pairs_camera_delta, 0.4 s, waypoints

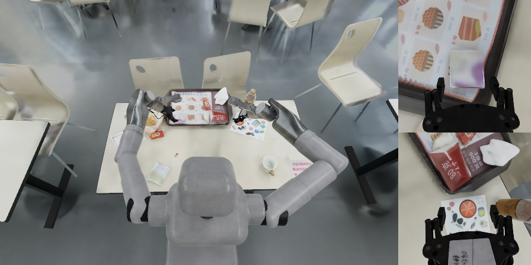R 216 -105 1208, -34 -6 94, 45 -88 11, 69. L -151 -105 1334, 50 25 83, 30 85 -44, 70. Camera 1198, 1 -46 -89

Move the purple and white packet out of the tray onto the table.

R: position x=+0 y=+0 z=+0 rotation rx=+0.0 ry=+0.0 rz=-0.1 grip=+1 | L: position x=+37 y=+8 z=+40 rotation rx=-0.2 ry=-0.5 rz=-0.5
